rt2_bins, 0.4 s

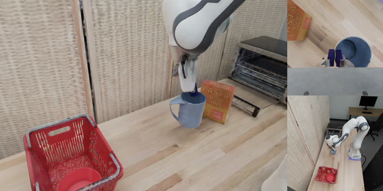R 352 40 205, -19 -21 -96, -68 73 -3, 4. Camera -77 519 560, 72 -47 -51, -55 -84 1

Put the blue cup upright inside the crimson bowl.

0 143 210 146 128 128 141 255
